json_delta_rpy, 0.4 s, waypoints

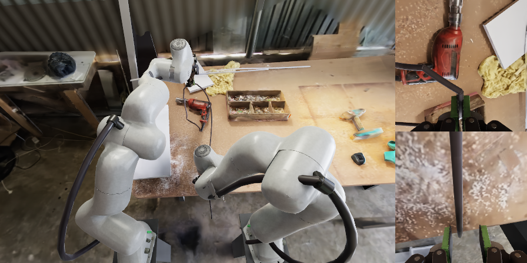R 213 -70 38, -11 -11 -99, -8 -99 12, 36. L 752 -6 274, 31 -13 -94, 93 -17 33, 7. Camera -133 -13 1112, 55 -1 -84, -5 -100 -3

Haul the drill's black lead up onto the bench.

{"right": {"position": {"x": 4.6, "y": 5.6, "z": -19.4}, "rotation": {"roll": -0.2, "pitch": 0.0, "yaw": -0.3}, "grip": 0.40}, "left": {"grip": 0.00}}
